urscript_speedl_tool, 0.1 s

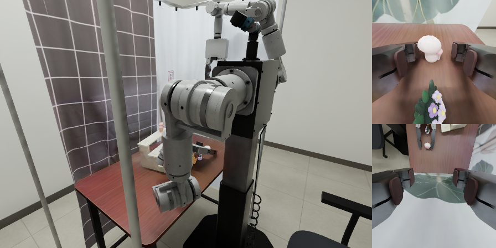R 208 160 1343, -2 100 -3, -80 0 60, 101. L 168 629 1167, 56 46 69, 78 1 -63, 90. Camera 651, 0 34 94, 100 0 0

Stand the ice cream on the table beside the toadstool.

speedl(in_tool([0.000, 0.000, 0.000, 0.00, 0.00, 0.00]), a=5) # right
rq_move(0) # right
speedl(in_tool([0.086, -0.015, -0.044, 0.04, 0.02, 0.04]), a=5) # left
rq_move(27) # left
